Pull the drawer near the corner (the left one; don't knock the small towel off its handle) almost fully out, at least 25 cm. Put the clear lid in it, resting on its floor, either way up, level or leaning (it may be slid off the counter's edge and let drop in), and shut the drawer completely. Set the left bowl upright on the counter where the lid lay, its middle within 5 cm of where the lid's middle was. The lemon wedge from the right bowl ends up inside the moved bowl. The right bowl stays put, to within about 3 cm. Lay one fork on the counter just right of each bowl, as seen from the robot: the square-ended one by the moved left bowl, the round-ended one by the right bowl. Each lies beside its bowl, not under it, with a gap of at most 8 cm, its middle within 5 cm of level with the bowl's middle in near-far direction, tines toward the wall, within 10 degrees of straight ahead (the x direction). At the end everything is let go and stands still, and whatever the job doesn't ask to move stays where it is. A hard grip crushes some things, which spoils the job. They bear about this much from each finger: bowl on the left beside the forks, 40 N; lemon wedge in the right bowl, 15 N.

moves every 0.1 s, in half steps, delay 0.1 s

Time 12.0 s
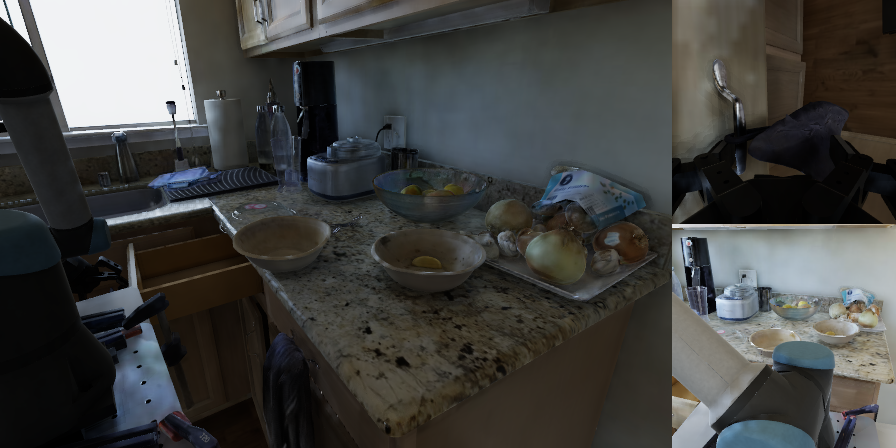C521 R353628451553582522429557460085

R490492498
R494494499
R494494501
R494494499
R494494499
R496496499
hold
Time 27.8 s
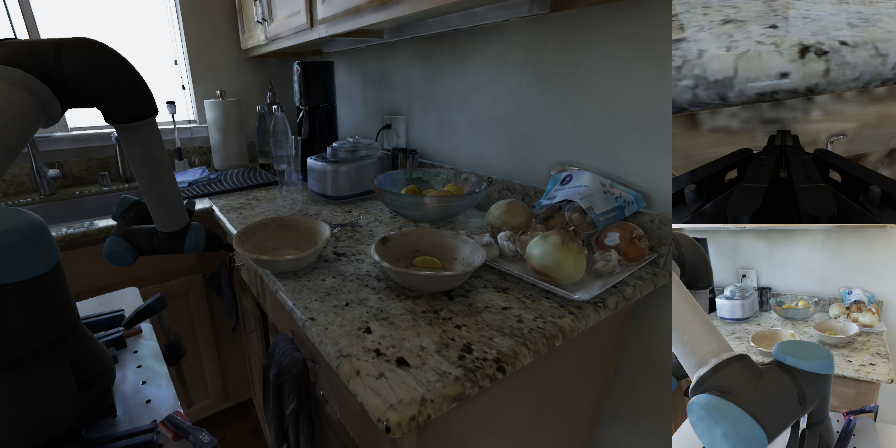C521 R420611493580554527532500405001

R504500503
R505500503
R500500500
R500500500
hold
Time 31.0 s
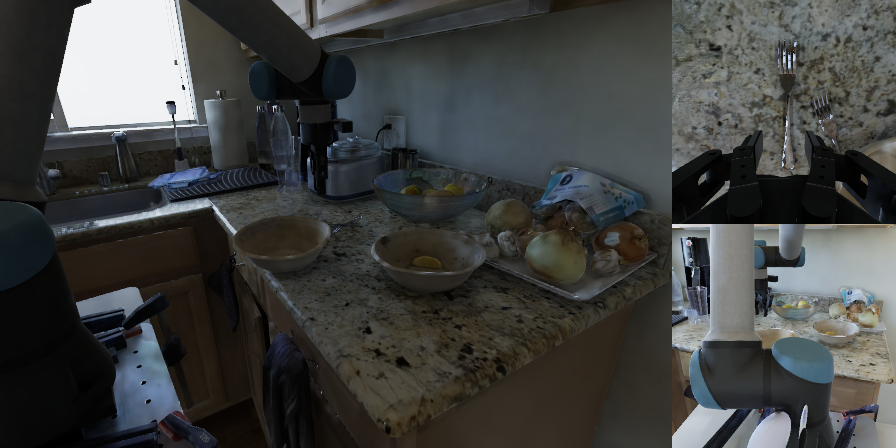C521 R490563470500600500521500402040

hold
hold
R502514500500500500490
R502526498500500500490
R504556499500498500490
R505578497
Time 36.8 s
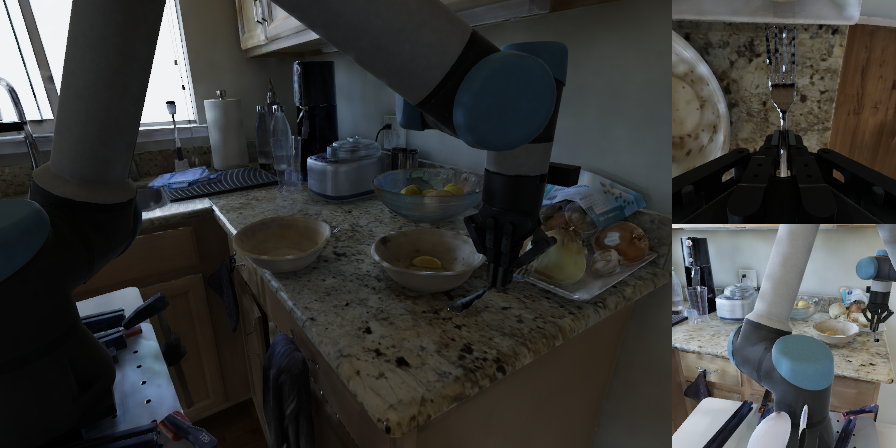C521 R559575368499600500556500417006

R502556498
R502534498
R502530498
R502516498
R502506498
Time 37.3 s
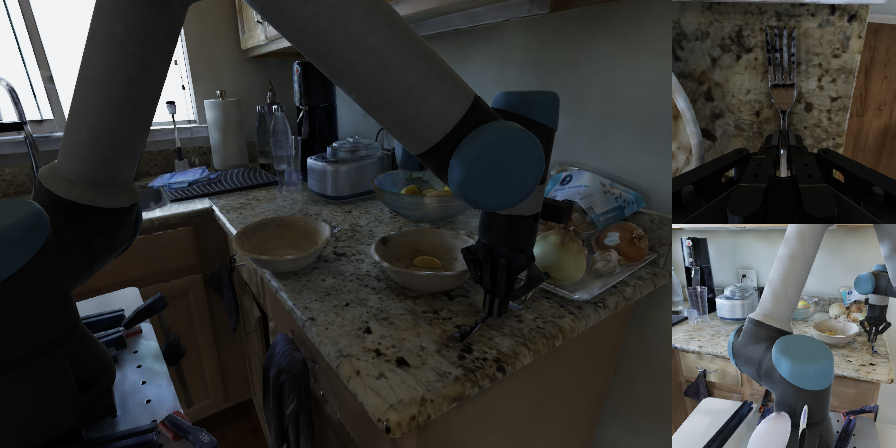C521 R559585368499600500556500417006

R502498498500500498516
R502498498500500498516
R502498498500500498516
R502496498500500500507
R502496498
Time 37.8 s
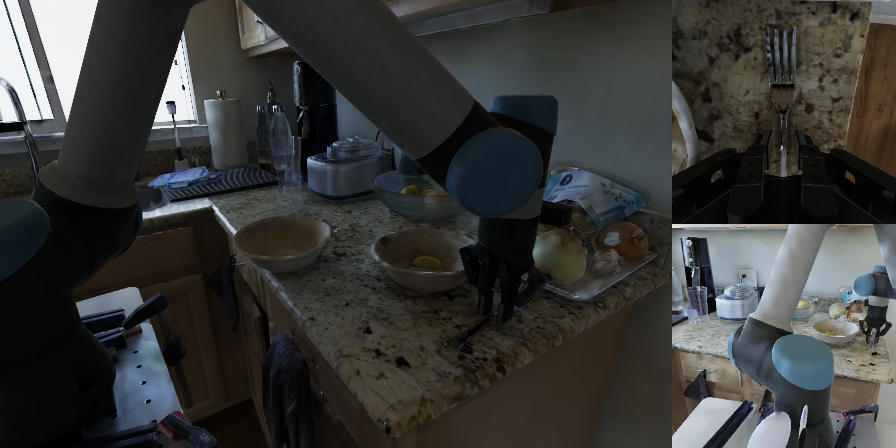C521 R559585368499600500556500417022

hold
hold
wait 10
R500488500
R500476500
R500444500
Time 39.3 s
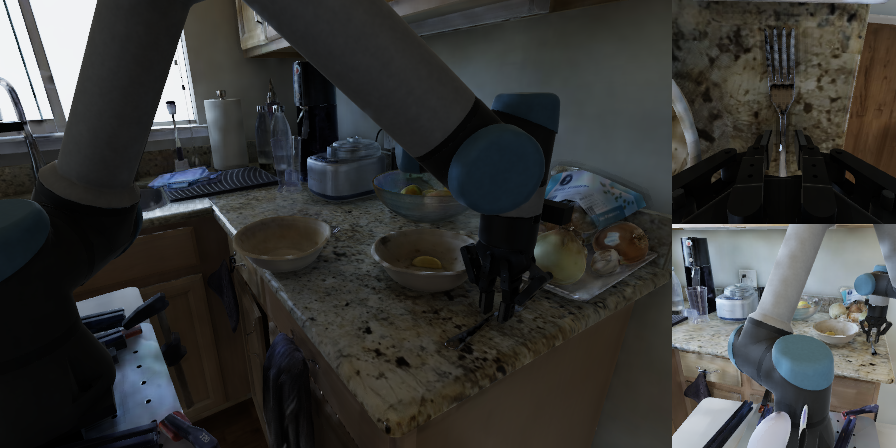C521 R559582368499600500556500417022

R500420500
R491402513500502498524
R483404523500504498524
R460434557500516500524
R442462582500526500512
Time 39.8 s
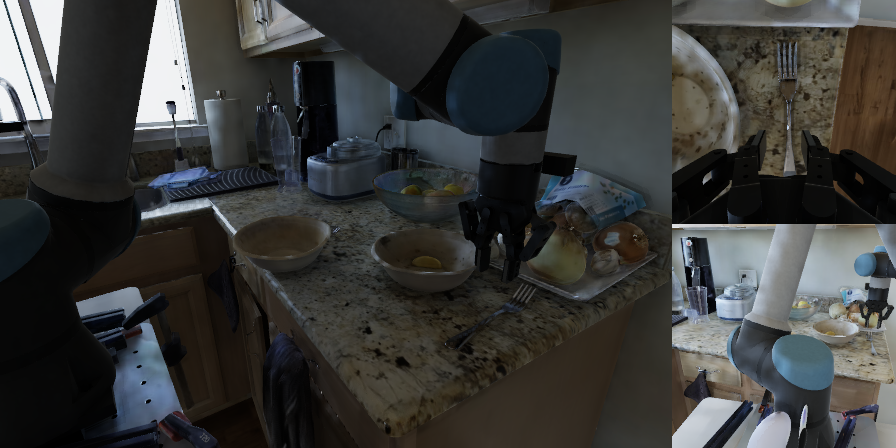C521 R557564371500600500554500416046

R423490609500534500500
R417496616500534500500
R423502609500530500500
R432502592500526500500
R452502564500516500500
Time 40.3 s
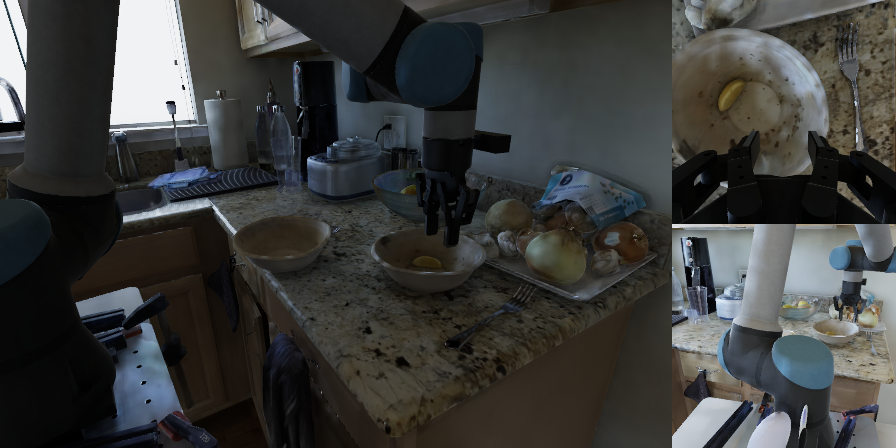C521 R539562395500600500530500405046

R466502544500512500500
R485502521
R492504511
R495504503
R495504503
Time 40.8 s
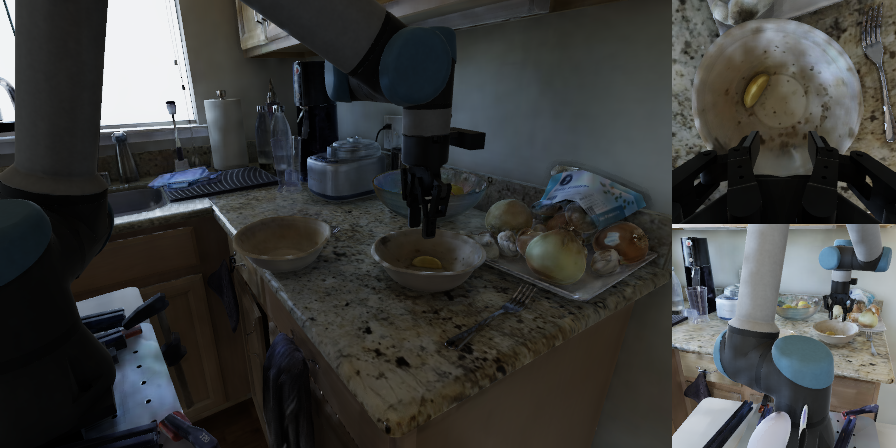C521 R537562399500600500526500403046

R495504503
R497502504
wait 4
R503508505500506500486
R506512509500514500486
R515526526500534500486
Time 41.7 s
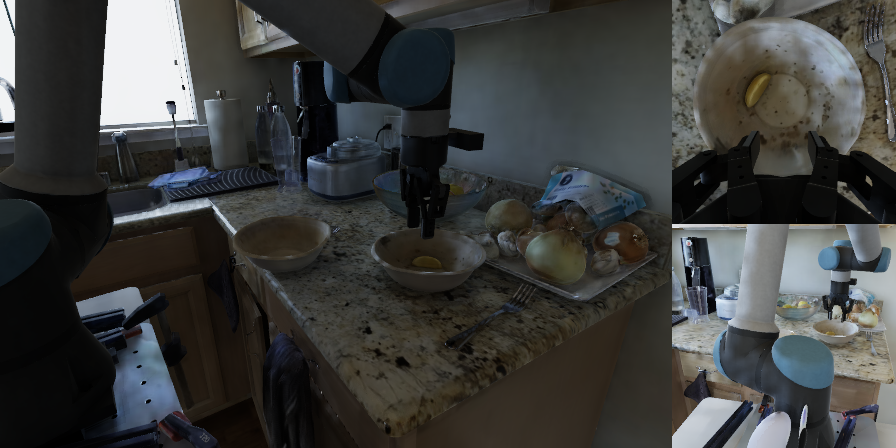C521 R537564401500600500520500402033

R521534537500548500500
R529544547500562500500
R531546549500566500500
R525540538500558500500
R517530528500546500500
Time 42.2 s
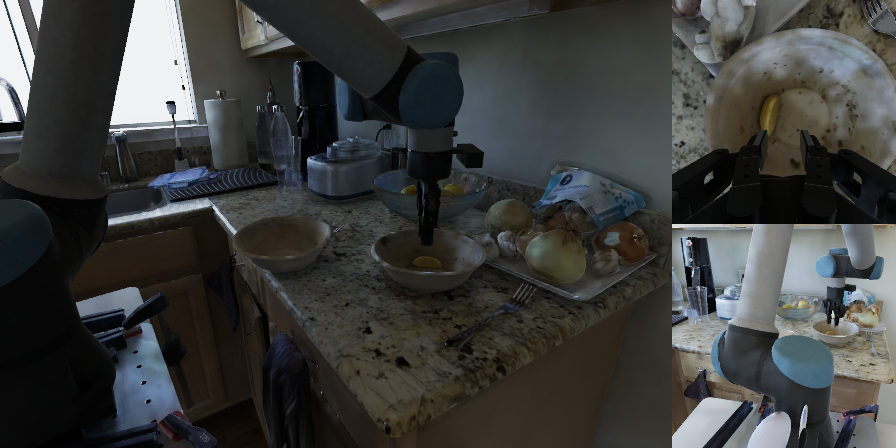C521 R542572409500600500479500402032

R511528515500524500500
R511534515500510500500
R507538507
R504536503
R501532496
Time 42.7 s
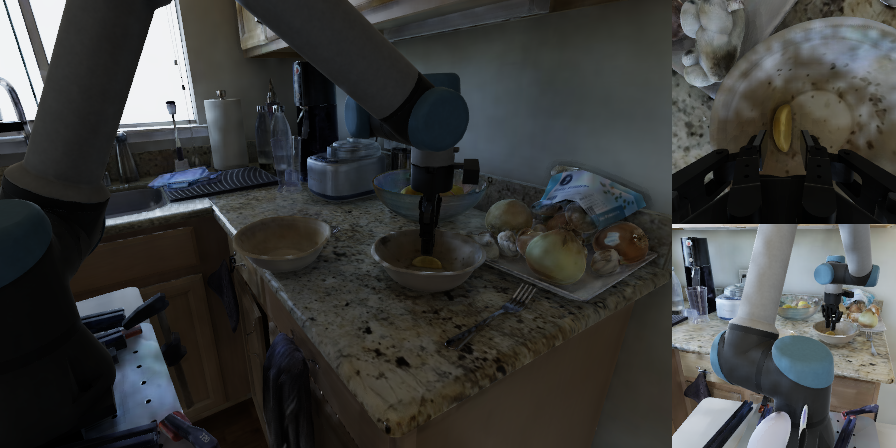C521 R544578412501600500469500405032

R499530494
R497524487
R495520483
R496516481
R498514481
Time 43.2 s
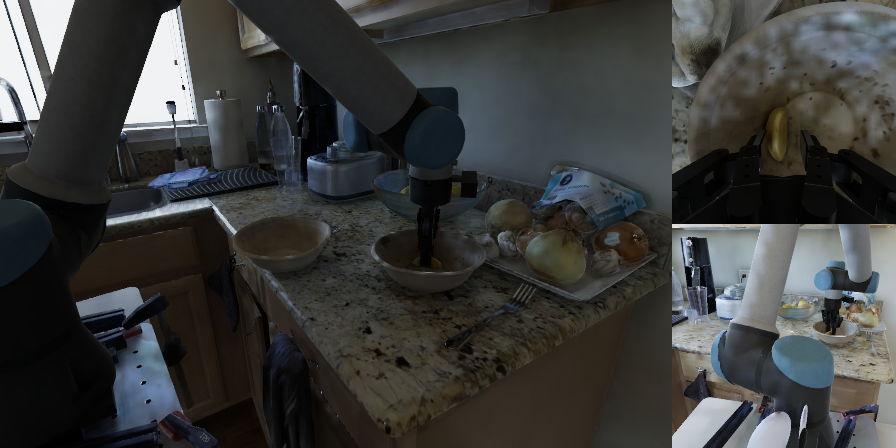C521 R543583410501600500469500405032

R498510487
R500506492
R501502496
R501502496
R503502496
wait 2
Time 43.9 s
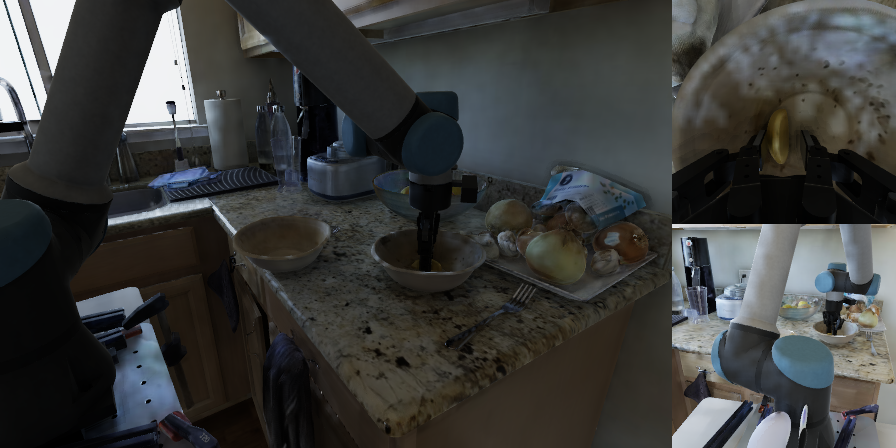C521 R542584408500600500469500405032

R500502498
R500504498
R500506500
R500506500
R500506500
R500506500
R500508500
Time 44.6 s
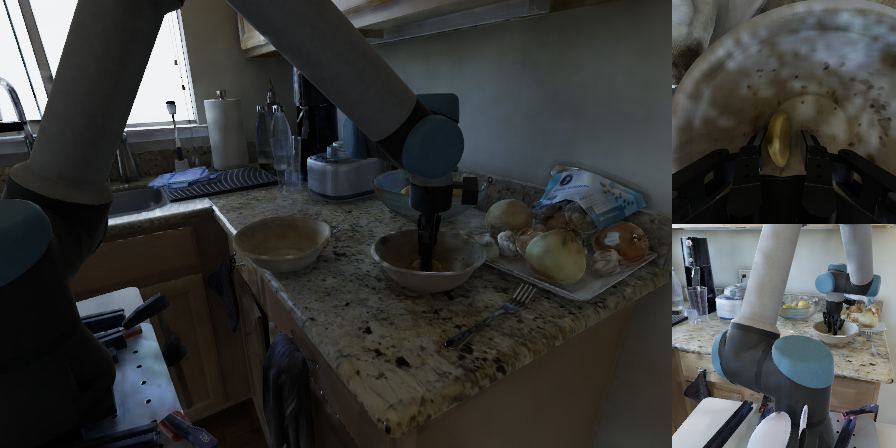C521 R543585408500600500469500405032

R498506500
R498506500
R500500500
hold
hold
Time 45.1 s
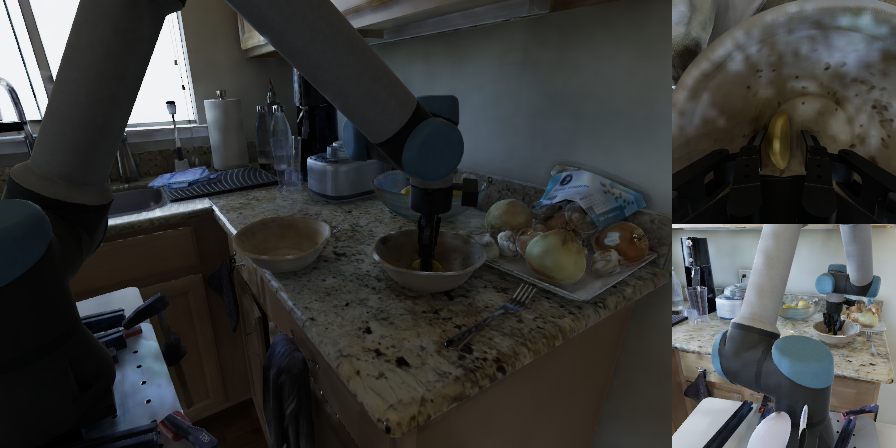C521 R543585408500600500469500405032

hold
hold
R500500500500500500486
R500500500500500500486
R500500500500500500486
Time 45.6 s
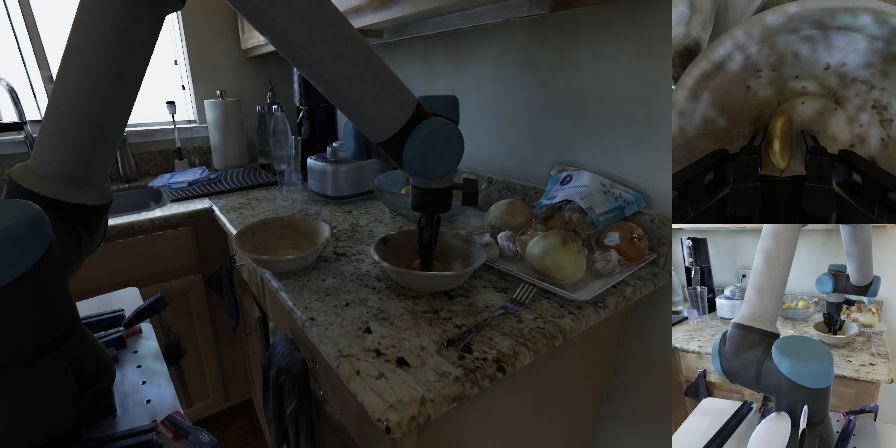C521 R543585408500600500469500405019

R498496498
hold
R498496500
hold
hold
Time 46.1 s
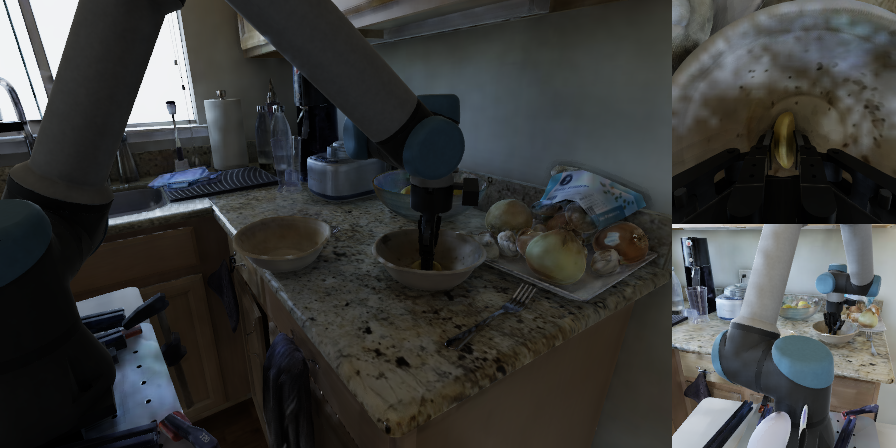C521 R543585408500600500469500405018

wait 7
R500488500
R500476500
R500444500
R502422502
R489402504
R476400507
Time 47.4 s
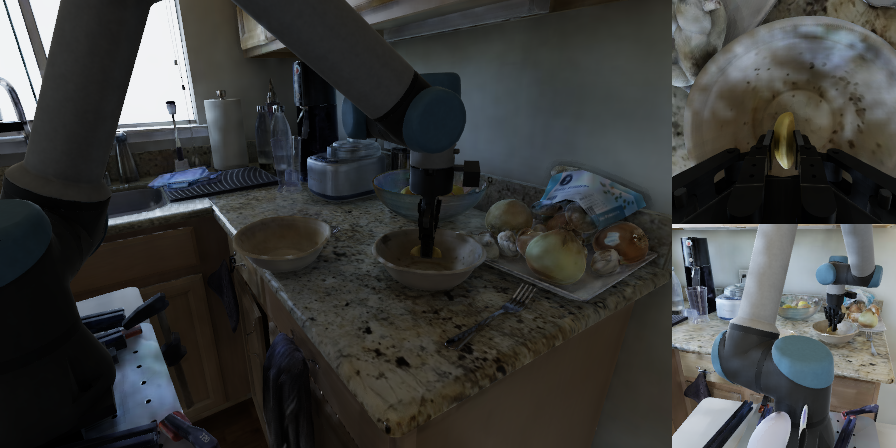C521 R542573408500600500469500405018

R433424517500486498500
R401452525500472498500
R371480531500464500500
R365488531500464500500
R361496533500466500500
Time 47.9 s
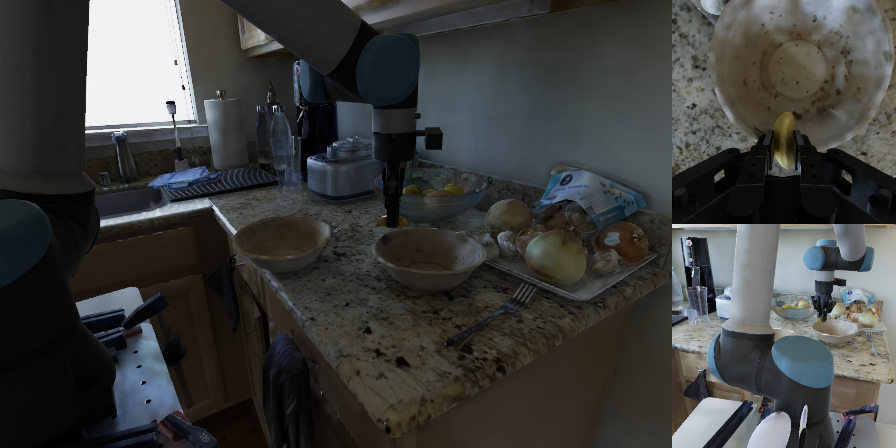C521 R520562413500600500486500401018

R360496535500466498500
R373496531500470500500
R384496527500472500500
R421498518500480500500
R446500513500486500500
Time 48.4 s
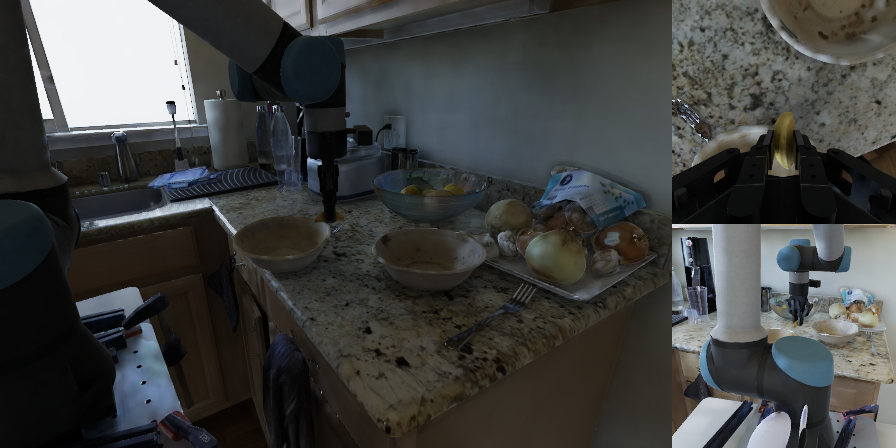C521 R492561419500600500509500400018

R478500508500494500500
R489500504
hold
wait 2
R487502503500494500500
R474502507500490500500
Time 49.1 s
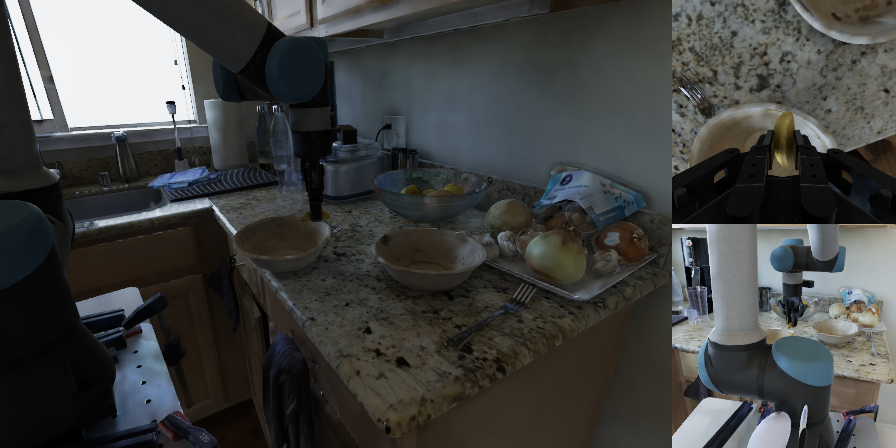C521 R489561420500600500512500401018

R440506516500476500500
R416510523500466498500
R414538523500466498500
R433562517500474500500
R467582510500488500500
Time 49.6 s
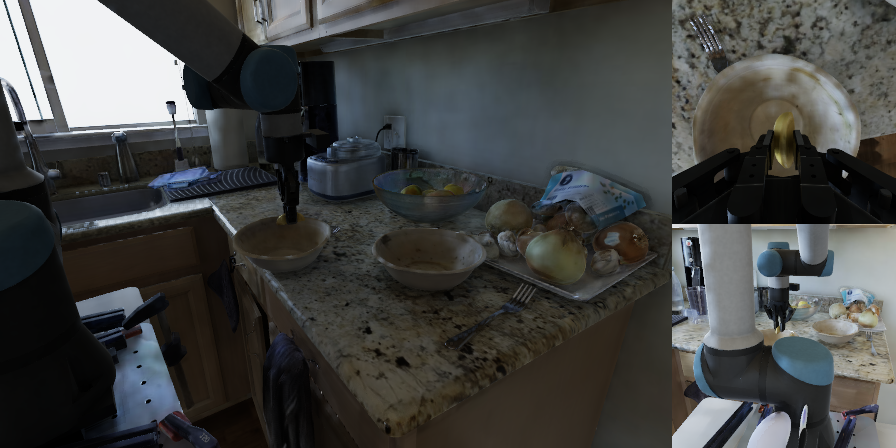C521 R473567424501600500532500405018

R487586503
R500572500
R498554498
R500536500
R500534500
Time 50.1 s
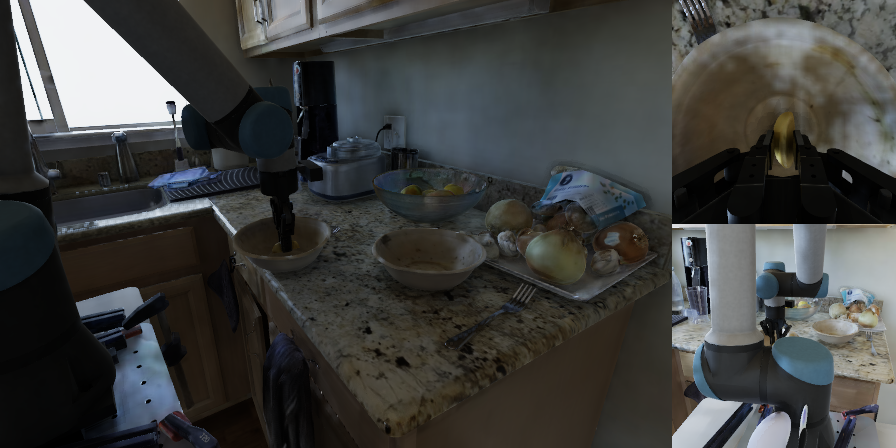C521 R472581424501600501535500406018

R500522500
R500512498
R500504498500500502518
R500504498500500502518
R500502498500500500518
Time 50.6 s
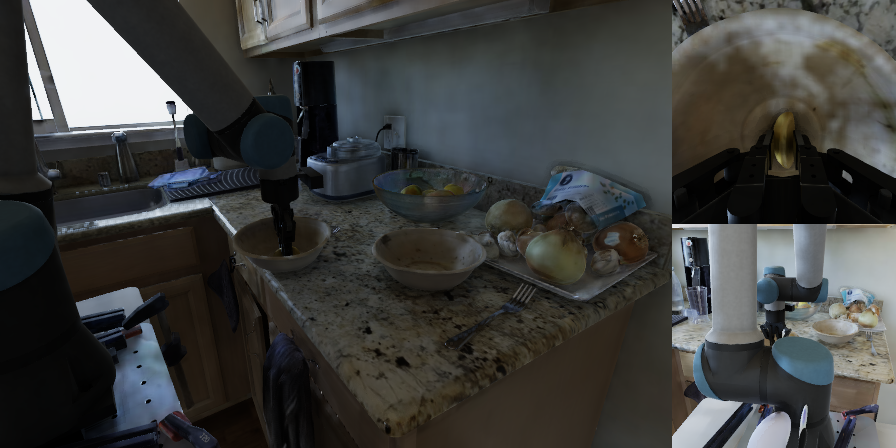C521 R472583424500600501535500406033

R500502498500500500506
hold
hold
hold
hold
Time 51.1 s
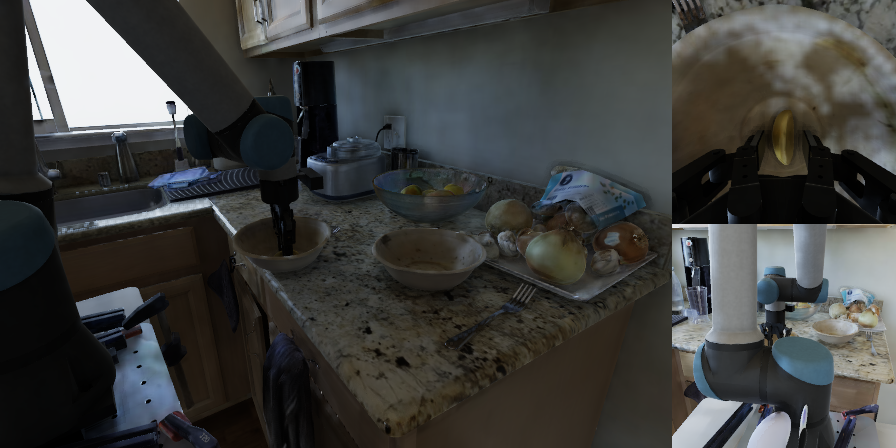C521 R472583424500600500535500406036

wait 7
R502486498
R503472496
R506434489
R508406483
R512406472
R514426464504500501500
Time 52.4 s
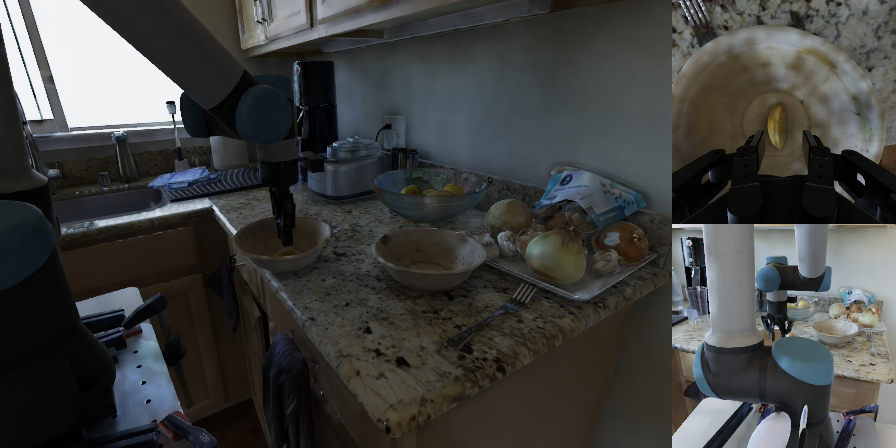C521 R473570421500600500535500406036

R518454451521500506500
R520464443540500514500
R528482416559500520500
R536488395567500524500
R529500408557500520500
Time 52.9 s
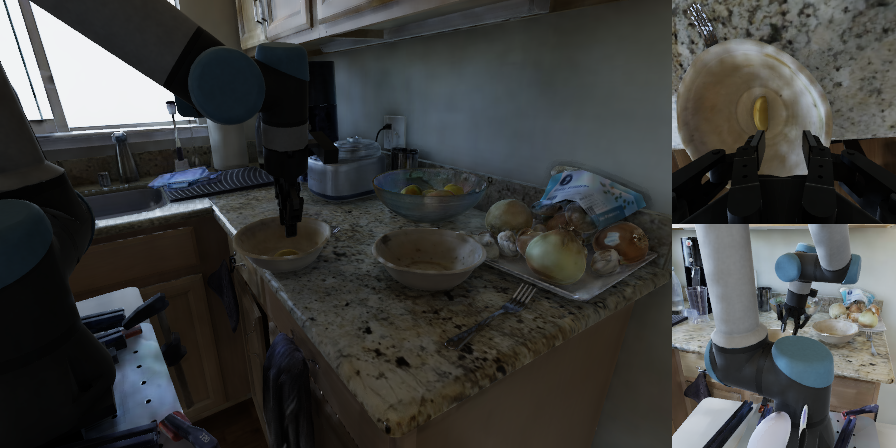C521 R478564405488594531533533412036

R521502439544500515500
R503524484521500506500
R497542504510500502500
R490550520
R490544520
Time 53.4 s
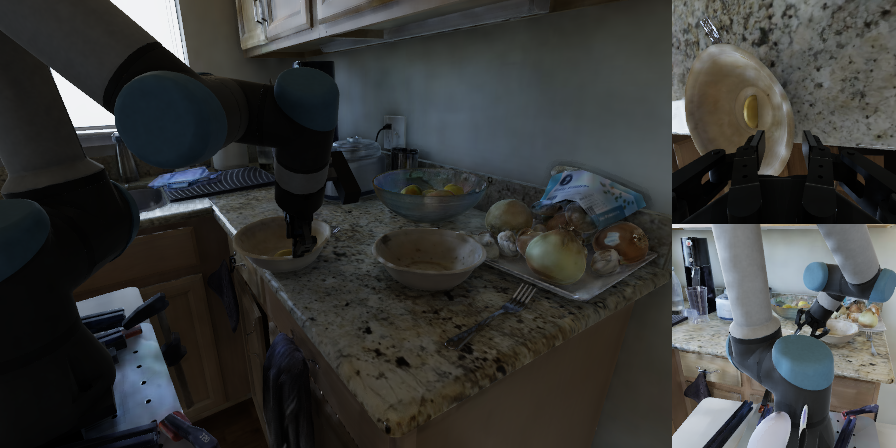C521 R481569399483586549530552420036

R490536520
R488532520
R491518513
R493508507
R496500501500500502470
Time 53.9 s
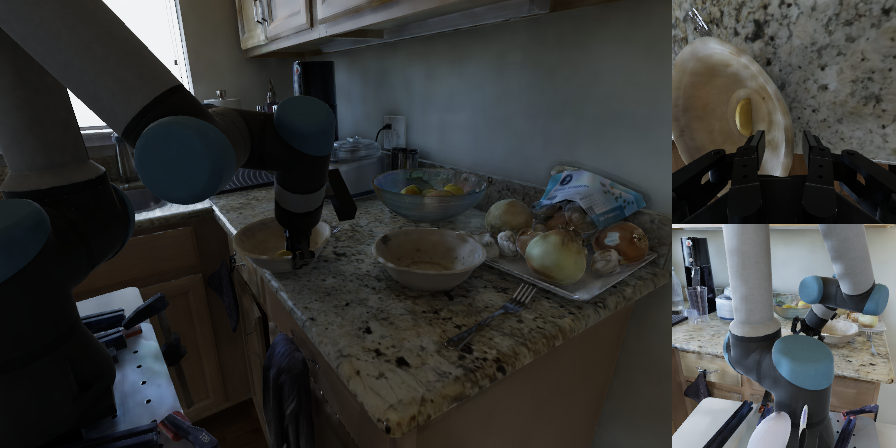C521 R479575402483586549530552420036

R495500503500500502470
R498500502500500502470
R498500502500500500485
hold
R500500502500500500495
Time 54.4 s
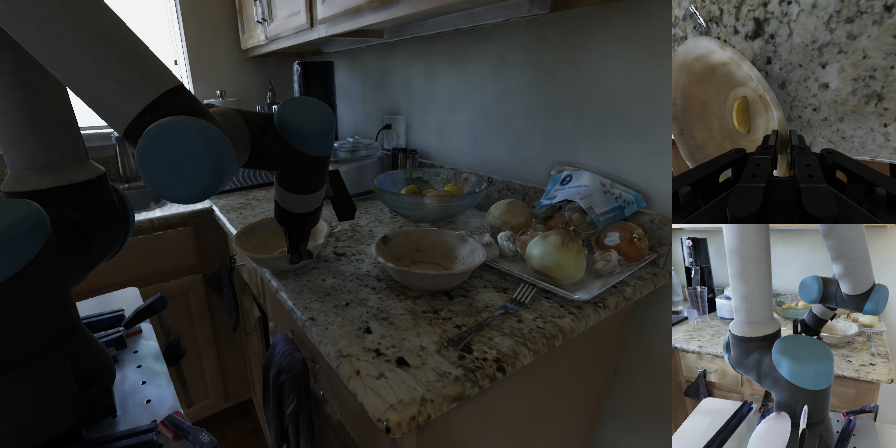C521 R479575403482586549530552420010

R500500500500500500495
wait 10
R500490500500500500490
R500480500
R500454502
R501438504
R494438531
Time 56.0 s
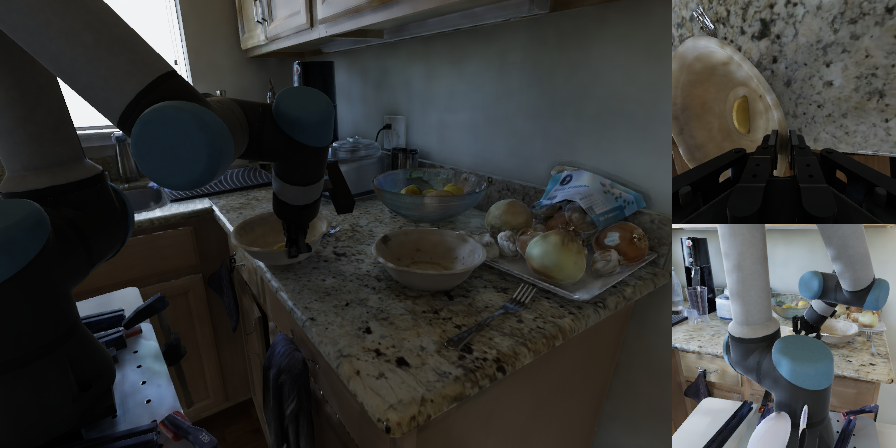C521 R478569403482586548530552420010

R484452558
R468476596
R462488615
R457500630
R458500632
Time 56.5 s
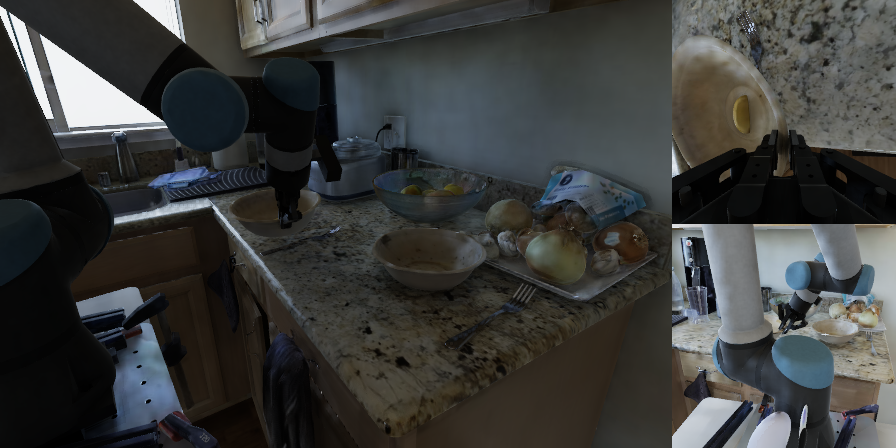C521 R471563425483586549530552420010

R456502634
R456502634
R457502632
R457502632
R459508620
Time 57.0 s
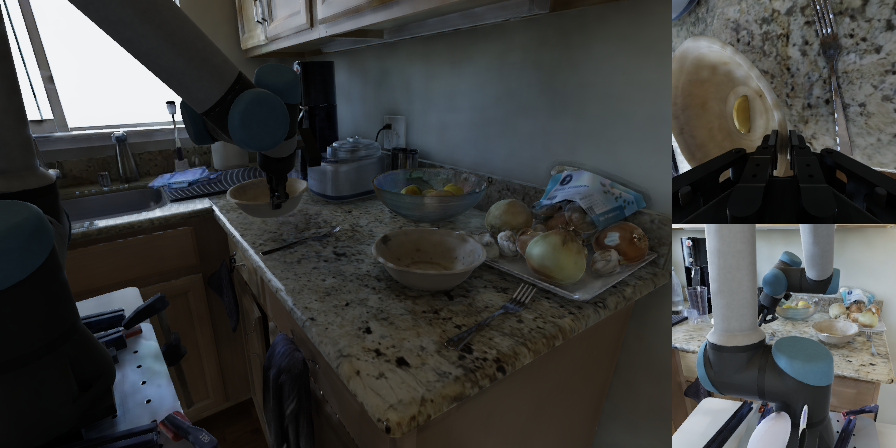C521 R462563455482586549530552420010

R463512609
R477532571
R485548542
R495554513
R494546507
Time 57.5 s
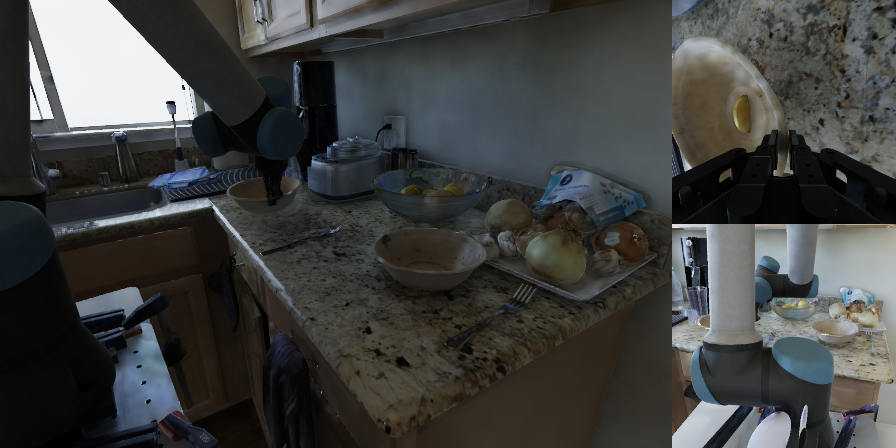C521 R458569467483585549530552420010

R498536502
R496532499
R498520500
R496512499
R498506500498500500526
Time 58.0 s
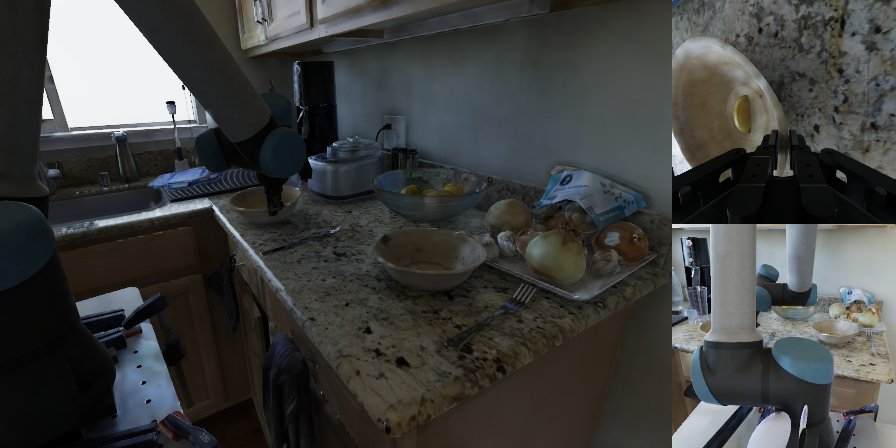C521 R458574467483586549530552420010

R498506500498500500526
R498504500500500500526
R498502502500500500517
R498502502500500500505
hold
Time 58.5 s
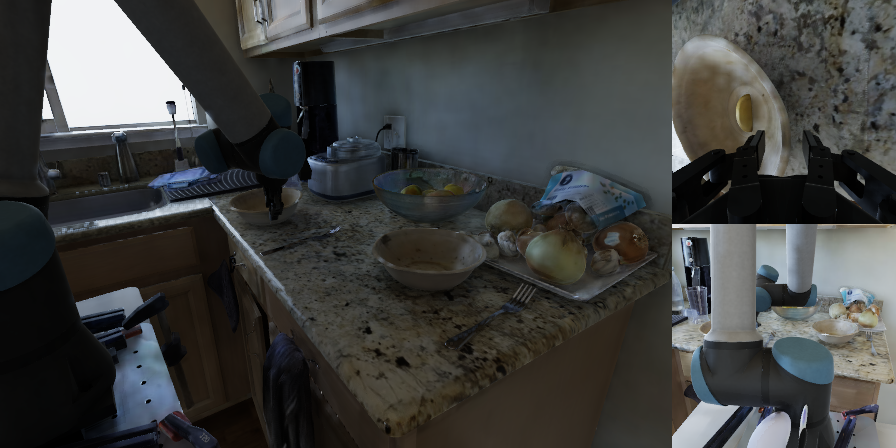C521 R458575467483586548530551420036

hold
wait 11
R504486493
R505474485
R515448468
R521434457
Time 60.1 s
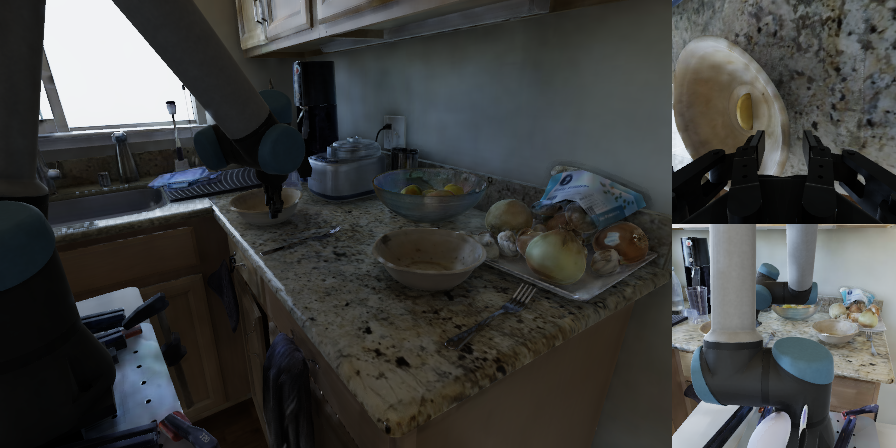C521 R459570464482586548530551419037

R529442457495496497500
R530462463487492493500
R548482457467482483500
R565484442452476474500
R579490435443472468500
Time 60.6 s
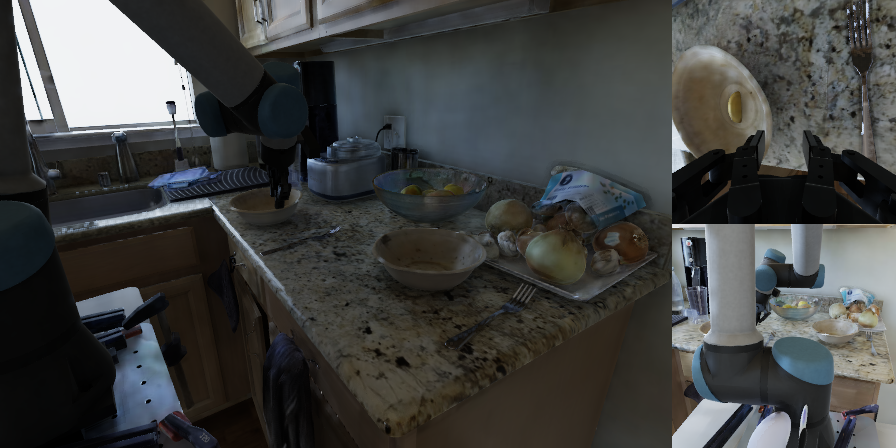C521 R467564455486594531541534415037

R577492434445472468500
R559496453458478477500
R539496467471484484500
R517496487487494493500
R507496495
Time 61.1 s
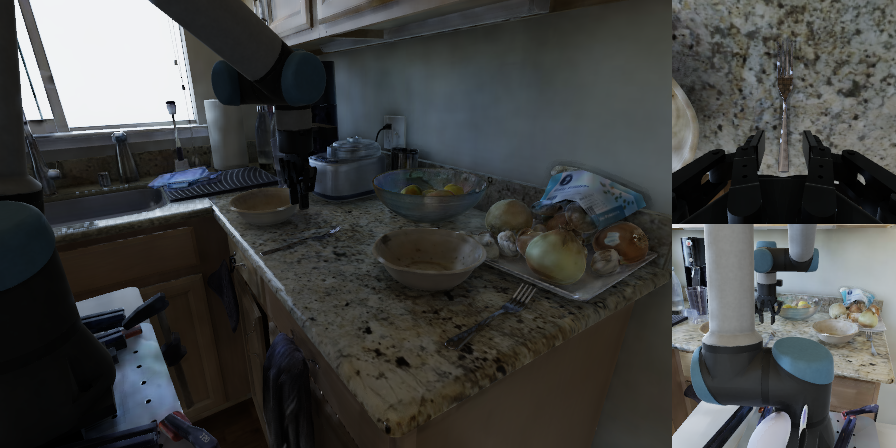C521 R479563444500600500557500418037

hold
hold
hold
R500512502500500500494
R498524502500500500494
R495556503500502500494
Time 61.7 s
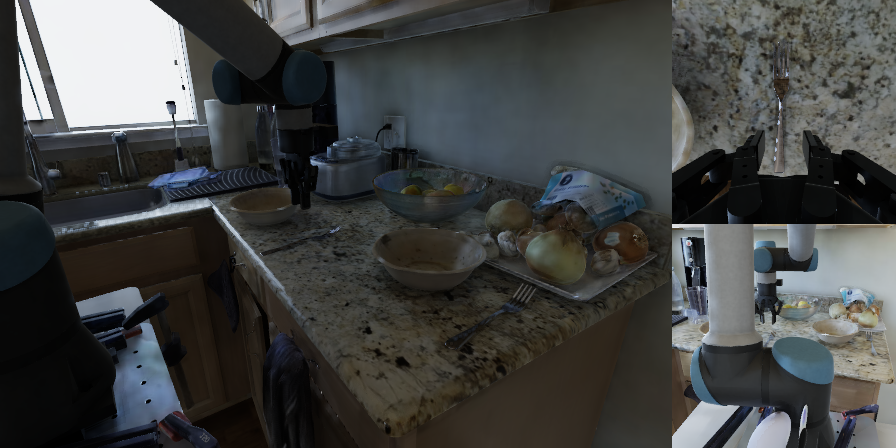C521 R479565445500600500556500417031

R493578503
R493582503500504500500
R494568501
R496550501
R496544499
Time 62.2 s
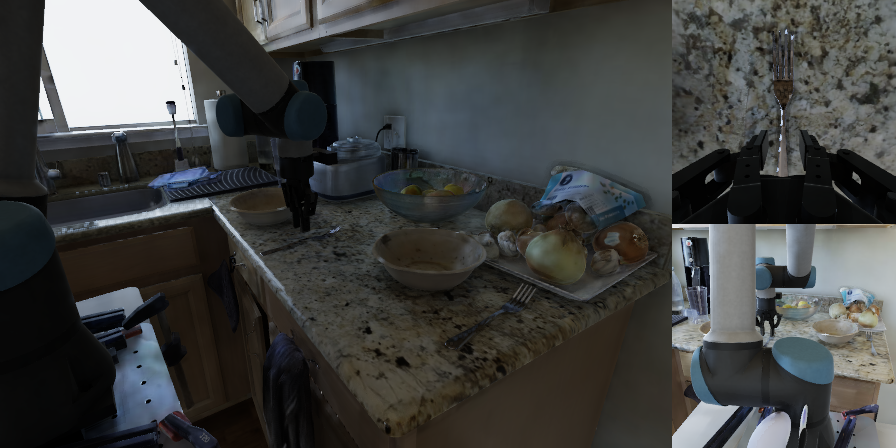C521 R478580446501600500555500416031

R498536500
R496532497
R498520498
R496510497
R498502498500500500470
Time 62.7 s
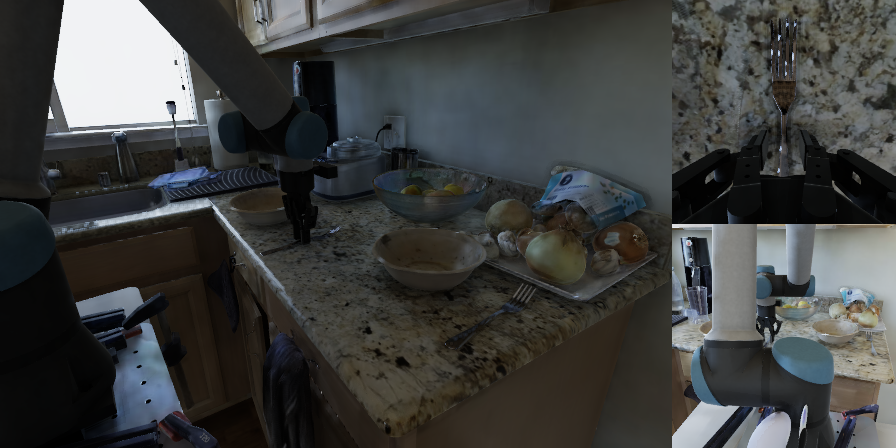C521 R478585446500600500555500416031

R498502498500502500470
R498502498500502500470
R500500500500500500484
R500500500500500500493
R500500500500500502493
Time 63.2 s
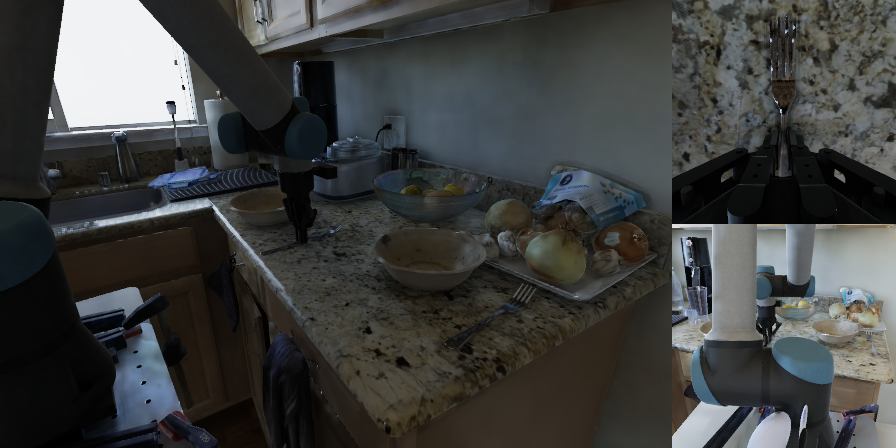C521 R478585446501600500555500416008

R498500498500500502493
R500500500
hold
hold
hold
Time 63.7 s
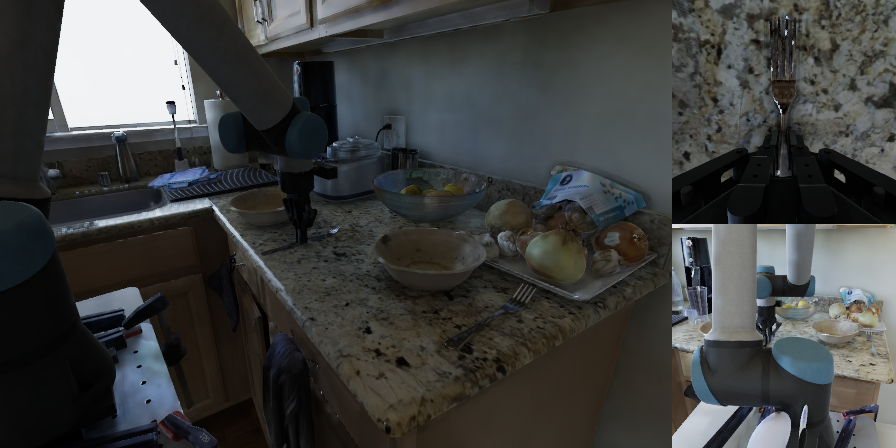C521 R478585446500600500555500416008

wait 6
R500488500
R500476500
R498452508
R494436517
R484448548502496498493
R473470572502492498493
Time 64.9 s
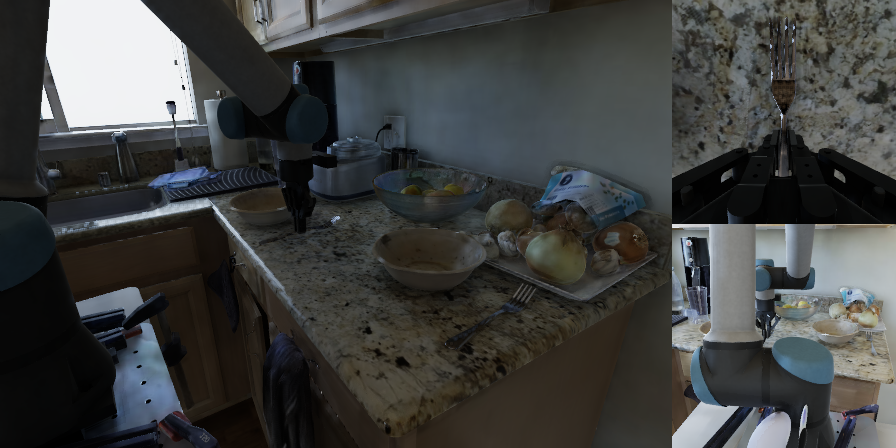C521 R476576450499600500556500417008

R474506568502492498493
R481526545
R490540518
R494538509
R497532504
